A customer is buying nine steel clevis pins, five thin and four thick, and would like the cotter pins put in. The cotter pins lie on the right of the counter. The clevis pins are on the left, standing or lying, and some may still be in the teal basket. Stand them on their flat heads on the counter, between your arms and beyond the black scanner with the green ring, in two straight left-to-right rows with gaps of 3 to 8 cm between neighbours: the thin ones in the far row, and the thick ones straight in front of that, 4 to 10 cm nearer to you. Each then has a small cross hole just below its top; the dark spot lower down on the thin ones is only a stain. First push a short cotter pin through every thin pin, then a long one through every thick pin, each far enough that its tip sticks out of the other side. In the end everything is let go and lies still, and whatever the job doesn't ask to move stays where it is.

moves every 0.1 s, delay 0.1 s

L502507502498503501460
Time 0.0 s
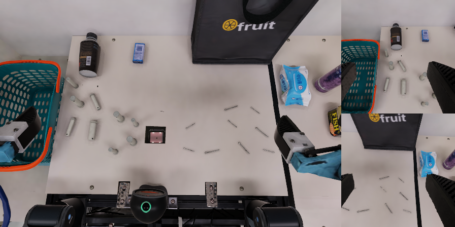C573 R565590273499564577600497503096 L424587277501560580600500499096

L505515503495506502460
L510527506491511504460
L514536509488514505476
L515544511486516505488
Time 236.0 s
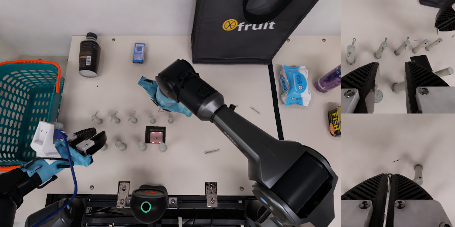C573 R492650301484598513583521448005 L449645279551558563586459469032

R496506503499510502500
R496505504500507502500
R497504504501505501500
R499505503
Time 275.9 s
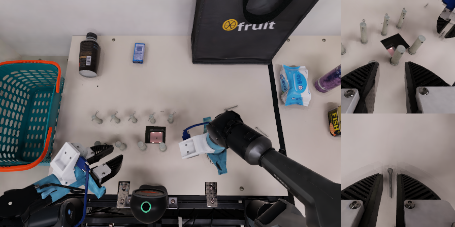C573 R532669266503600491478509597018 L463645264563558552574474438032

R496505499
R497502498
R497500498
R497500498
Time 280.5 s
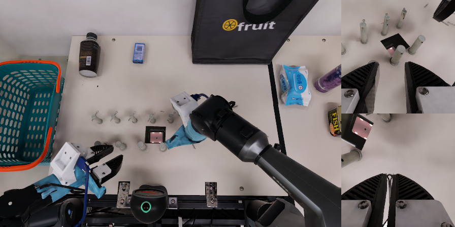C573 R512651276491600503589507546007 L463645264563558551574474438032

R488491506499525503500
R488491506499525503500
R489491507498525503500
R489492507498525503500
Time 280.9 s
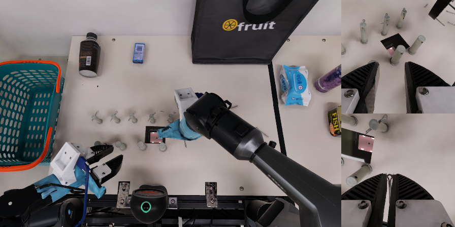C573 R508650278489599505598510519007 L463645264563558551574474438032

R489492506498525503500
R489493506498525503500
R490493506498525503500
R490494506497525502500
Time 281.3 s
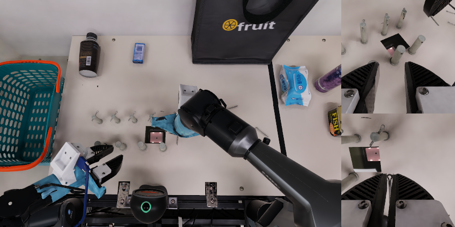C573 R504648280487599506599514490007 L463645264563558551574474438032

R490496505497524502500
R492498505497522501500
R494500504497520501500
R496504504497515500500
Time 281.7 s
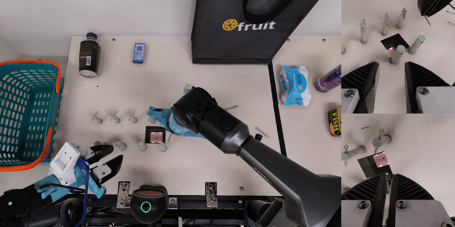C573 R501649281486599506592515463007 L463645264563558551574474438032

R497507504498510499500
R498508503499507499500
R498504503500504499500
R498503504
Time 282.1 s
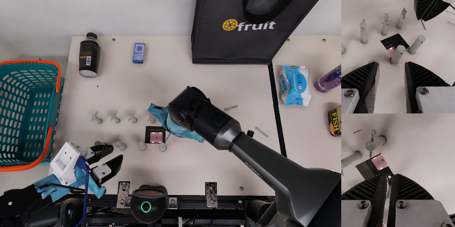C573 R500652282488599504587512452007 L463645264563558551574474438032

R499505503
R500506504
R501507503
R501505503
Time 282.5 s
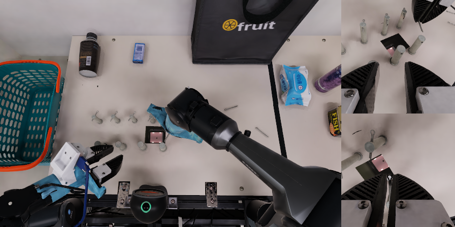C573 R499654282488599504586512450007 L463645264563558551574474438032

R501502503
R501500503
R501499503
R501499503
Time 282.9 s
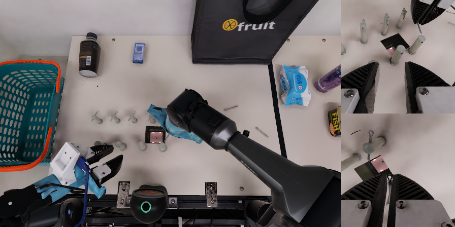C573 R499655282488599504586512450007 L463645264563558551574474438032

R501499503
R501499503
R501499502
hold
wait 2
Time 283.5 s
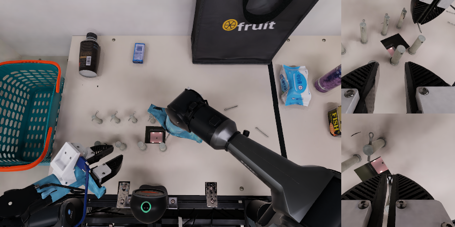C573 R500655282489599505586512451007 L463645264563558551574474438032

hold
R499502500
R499505500
R499504499
R500504498
R501503497
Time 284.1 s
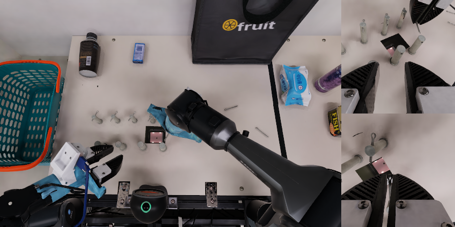C573 R499655283488599506586513451007 L463645264563558551574474438032

R501503497
R501502498
R501502498
R501502498
R501501499
R500501499
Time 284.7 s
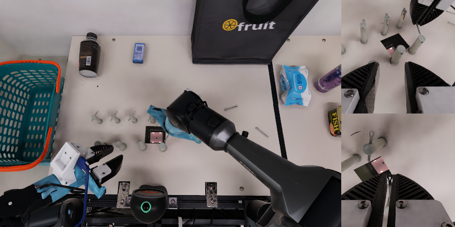C573 R499656282488599506586513451007 L463645264563558551574474438032

hold
hold
hold
R500501500
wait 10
R498500498
R496500496500498501500
R495500494
R496500495
R497499497
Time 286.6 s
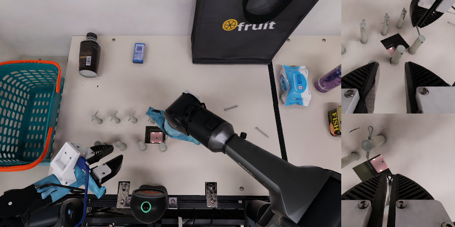C573 R499656281488599505587513452007 L463645264563558551574474438032

R498498499
R499498499
R499498499
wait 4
R498499497
R497499495
R495499493
R495499492
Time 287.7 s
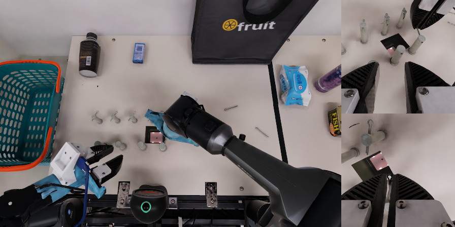C573 R498657279488599505587513453007 L463645264563558551574474438032

R496499494
R497499494
R496499495
R497499495
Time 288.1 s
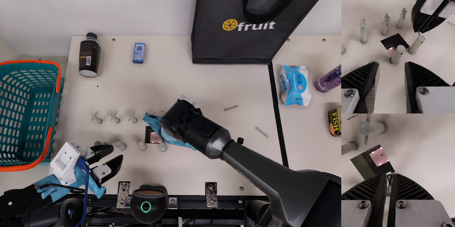C573 R496657277488599505587513453007 L463645264563558551574474438032

R497499496
R498499497
R499499499
hold
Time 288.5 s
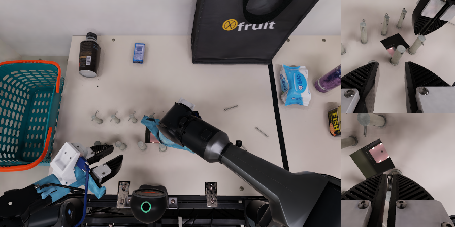C573 R495657275488599505587513453007 L463645264563558551574474438032

hold
hold
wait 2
R501499501500499499512
R501499501500499499512
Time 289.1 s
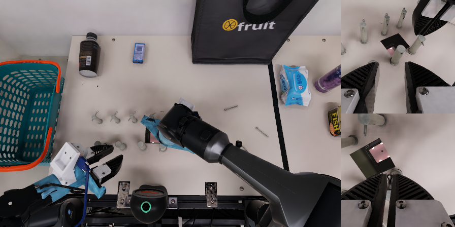C573 R495656275488599505587513452008 L463645264563558551574474438032

R500499501500499500508
R500500500
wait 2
R505490504 L499499499498498500500
R510481508 L499498498496496499500
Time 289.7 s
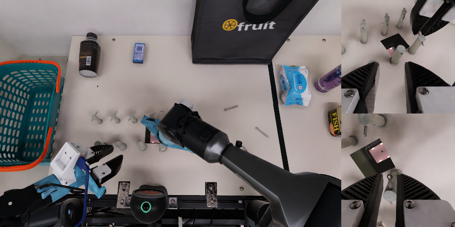C573 R495656275488599505587513453017 L463645263563558551574474438032

R520476511500495500500 L498496498493493498500
R529477510500491500500 L495493500493490497500
R536486505500485500500 L494491501492487496500
R539493500500482501500 L494490500492486496500
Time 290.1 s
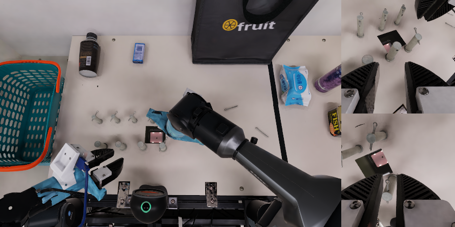C573 R501649280487599507590515460017 L463645261563560550576466445032

R541501495499480500500 L494490499492485495500
R541504493499479499500 L493490500492484494500
R540506492499479499500 L493489501492483493500
R540507492500479499500 L493489501492483492500
